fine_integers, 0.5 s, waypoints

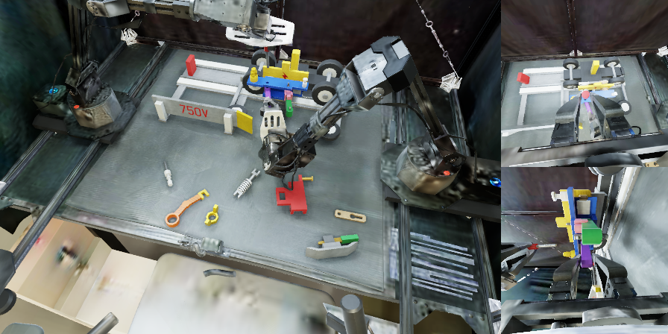R 90 -39 101, 97 26 1, 2 -3 -100, 21. L 141 -17 249, 72 -4 -69, -1 -100 5, 13. Camera -563 -161 708, 57 15 -81, 25 -97 -1
9000,-3878,10108,-13326,9871,-10411,2082,14070,-1720,24888,28489,196,12159,1342

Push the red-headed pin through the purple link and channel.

8936,-3986,10782,-13215,9923,-10320,521,13882,-2078,23297,28774,-12,12259,0
